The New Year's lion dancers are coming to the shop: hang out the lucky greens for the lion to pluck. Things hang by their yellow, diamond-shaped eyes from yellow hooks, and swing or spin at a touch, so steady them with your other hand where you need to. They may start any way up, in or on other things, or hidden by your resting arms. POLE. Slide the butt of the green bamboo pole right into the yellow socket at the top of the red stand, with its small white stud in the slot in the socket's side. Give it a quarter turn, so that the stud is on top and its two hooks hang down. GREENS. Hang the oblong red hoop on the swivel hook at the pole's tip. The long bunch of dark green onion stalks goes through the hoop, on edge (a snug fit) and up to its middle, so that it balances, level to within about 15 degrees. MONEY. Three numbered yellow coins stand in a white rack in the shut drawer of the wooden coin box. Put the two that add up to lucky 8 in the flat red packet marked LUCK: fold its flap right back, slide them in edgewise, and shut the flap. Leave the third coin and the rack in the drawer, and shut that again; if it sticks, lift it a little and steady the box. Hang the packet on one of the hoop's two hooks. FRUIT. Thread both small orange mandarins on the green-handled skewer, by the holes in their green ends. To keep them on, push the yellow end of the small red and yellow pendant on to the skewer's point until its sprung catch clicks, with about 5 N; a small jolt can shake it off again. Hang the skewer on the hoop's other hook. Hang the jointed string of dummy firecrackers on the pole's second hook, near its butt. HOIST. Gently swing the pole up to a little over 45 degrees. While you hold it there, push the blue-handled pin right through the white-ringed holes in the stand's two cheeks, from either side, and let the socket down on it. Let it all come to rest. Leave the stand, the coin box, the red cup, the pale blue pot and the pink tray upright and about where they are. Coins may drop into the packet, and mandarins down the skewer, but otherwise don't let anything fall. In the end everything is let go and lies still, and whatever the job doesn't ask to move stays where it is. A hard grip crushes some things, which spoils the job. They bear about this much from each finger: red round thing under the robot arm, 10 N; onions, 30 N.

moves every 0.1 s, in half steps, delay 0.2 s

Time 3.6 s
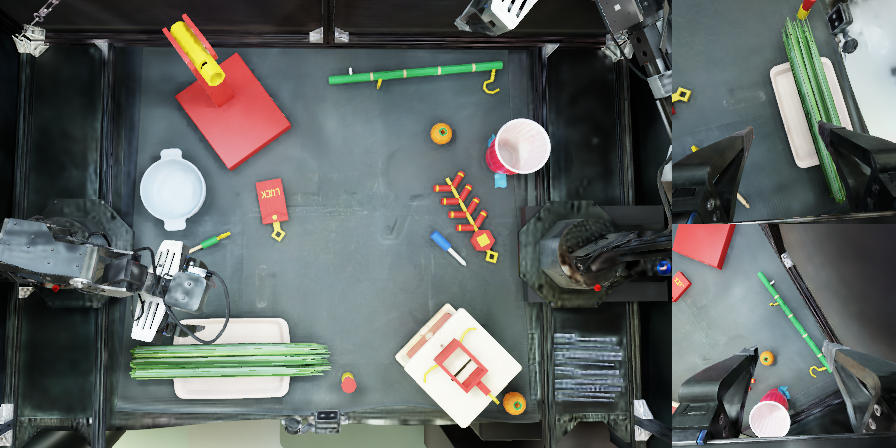C586 R549677347455588510546514588062 L450709233552580469474480406063

R498496501 L475452490521538499500
L476456489518534498500
L483462492513526499500
L493472493508516497500
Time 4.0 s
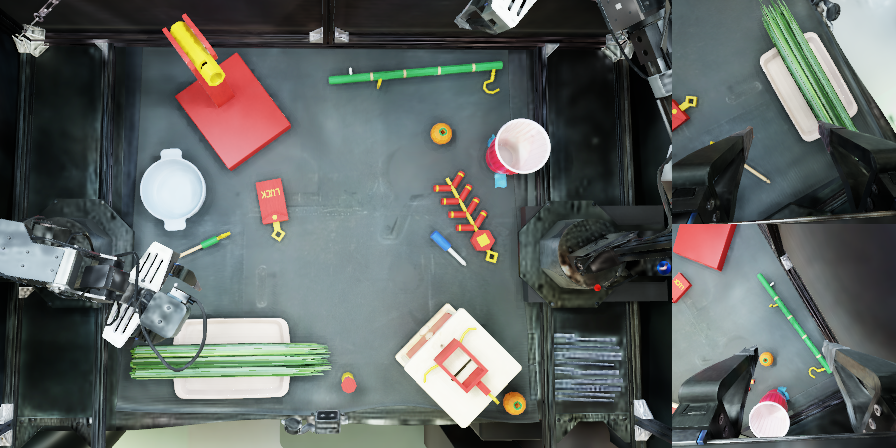C586 R549676347454588511546513588062 L444703232544584469453492412063

L498474494506512498500
L498474494506512498500
L497474492505512497500
L497476492505512497500
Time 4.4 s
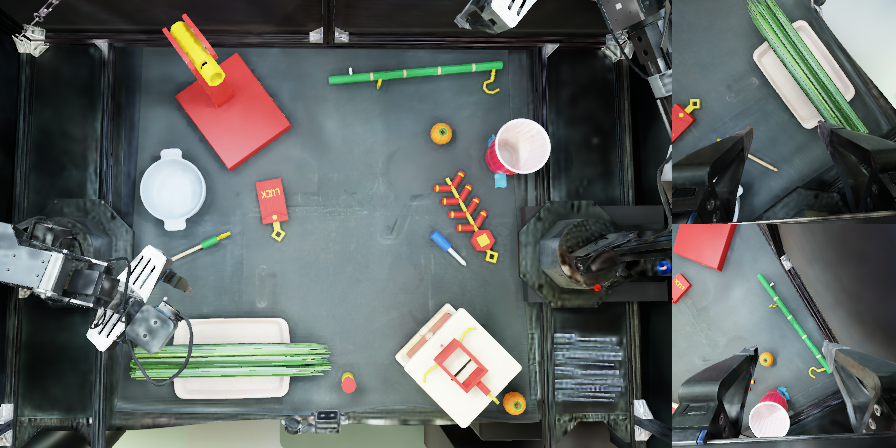C586 R549676347454588511546513588062 L441700232541586470445496417063

L497476492505512497500
L496476493506514498500
L498476494503510498500
L503482493501506497500
